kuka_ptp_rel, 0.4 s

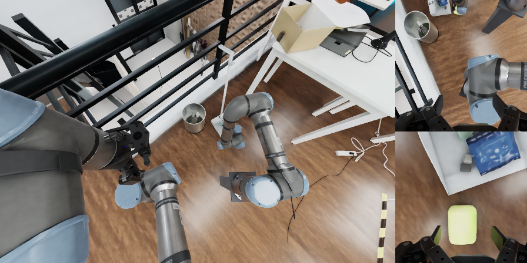R joints -79 -177 -111 18 89 0, 419 -341 108, 0 -2 -100, 19 -98 2, 88. L joints -65 -34 -112 -124 90 92, 122 188 922, 0 0 -100, -92 -38 0, 88. Camera 78 -7 1322, 33 0 -94, -1 -100 0

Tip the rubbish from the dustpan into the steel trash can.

R: PTP_REL {A1 7.37, A2 1.63, A3 4.65, A4 -1.45, A5 -14.69, A6 18.80}
L: PTP_REL {A1 -0.05, A2 -0.01, A3 0.00, A4 0.00, A5 0.01, A6 -0.03}
L: GRIP(87.4)
